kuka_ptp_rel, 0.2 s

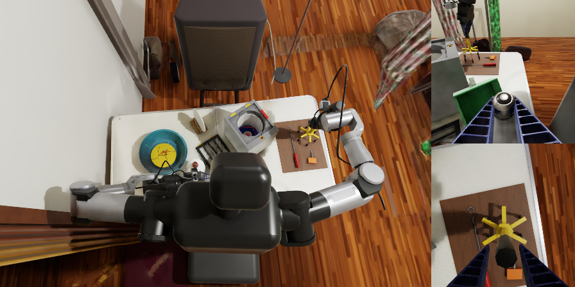R joints -44 -79 41 -81 -78 62 -74, 450 -461 195, 35 -4 -94, -4 -100 2, 41. L joints -9 85 -63 -137 11 -20 73, 153 40 272, 17 -96 -21, -99 -17 0, 25. Camera -45 28 1403, 31 1 -95, 2 -100 -1

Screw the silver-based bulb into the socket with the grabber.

R: PTP_REL {A1 -0.36, A2 2.47, A3 0.52, A4 3.14, A5 0.94, A6 -0.87, A7 -1.44}
R: GRIP(37.3)
L: GRIP(0.0)
